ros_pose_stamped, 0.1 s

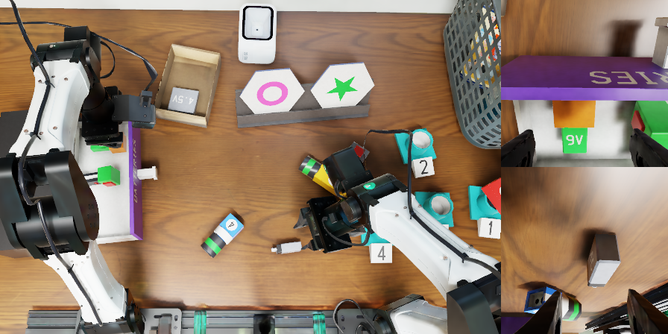R 172 -87 61, -14 48 -87, -96 -27 0, 39. L 376 298 108, -3 -2 -100, -99 -11 4, 59. Camera 26 34 900, 33 -2 -94, 0 -100 2
right_pose: {position: {x: 0.1722, y: -0.0865, z: 0.0614}, orientation: {x: -0.771, y: 0.582, z: 0.208, w: 0.154}}
right_gripper: {position: 0.0394}
left_pose: {position: {x: 0.3761, y: 0.2983, z: 0.1081}, orientation: {x: 0.746, y: -0.666, z: -0.005, w: 0.020}}
left_gripper: {position: 0.0590}

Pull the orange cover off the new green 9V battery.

right_pose: {position: {x: 0.1723, y: -0.0867, z: 0.0614}, orientation: {x: -0.771, y: 0.582, z: 0.208, w: 0.154}}
right_gripper: {position: 0.0396}
left_pose: {position: {x: 0.3830, y: 0.3060, z: 0.1067}, orientation: {x: 0.742, y: -0.670, z: -0.005, w: 0.010}}
left_gripper: {position: 0.0599}
